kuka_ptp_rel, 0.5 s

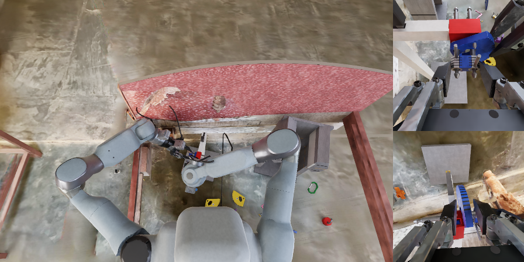R joints 42 78 -83 118 -10 -33 -69, 381 39 388, 42 2 -91, 21 97 11, 26. L joints 149 40 -95 -89 -52 0 58, 430 59 386, -19 -68 -70, -96 26 1, 40. Camera 53 30 1549, 40 -1 -91, -1 -100 0

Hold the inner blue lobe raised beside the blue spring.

R: PTP_REL {A1 0.06, A2 -0.15, A3 0.01, A4 0.16, A5 -0.19, A6 0.79, A7 0.17}
R: GRIP(20.8)
L: GRIP(0.0)
